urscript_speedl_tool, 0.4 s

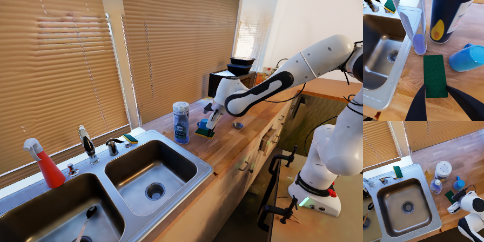R 163 511 751, -20 98 8, 48 3 88, 47. Camera 855, 0 49 87, 100 1 0

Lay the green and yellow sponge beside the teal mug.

speedl(in_tool([-0.011, 0.014, 0.068, 0.00, 0.00, 0.00]), a=5)
rq_move(124)
